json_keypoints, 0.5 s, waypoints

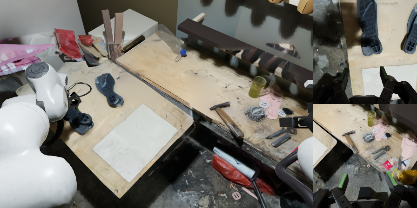R 348 -369 391, 47 -1 -88, -2 -100 0, 86. L 519 429 185, 13 4 -99, 70 -71 7, 73. Camera -29 80 1087, 55 -1 -83, -3 -100 0
{"right": {"points": [292.1, -367.8, 497.1, 349.3, -316.1, 391.0, 347.3, -421.7, 391.1]}, "left": {"points": [503.2, 424.5, 303.4, 551.8, 396.1, 187.8, 486.6, 461.7, 181.4]}}

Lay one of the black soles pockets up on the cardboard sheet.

{"left": {"points": [608.6, 462.0, 214.8, 648.7, 436.0, 95.7, 566.7, 475.3, 94.3]}}
